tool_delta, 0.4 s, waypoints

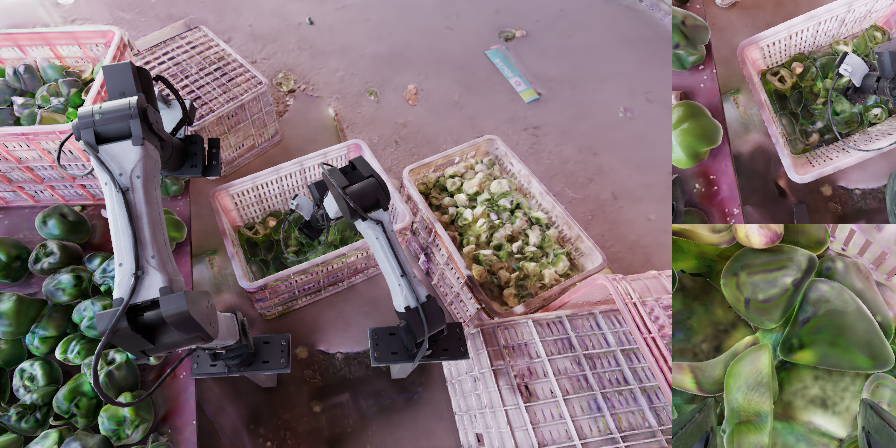R -112 1042 608, -48 84 27, 49 -1 87, 70. L -278 537 444, -2 88 47, 100 1 3, 98. Camera 1202, -2 86 51, 100 2 0

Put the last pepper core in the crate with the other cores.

R571481549500523498490 L500500500
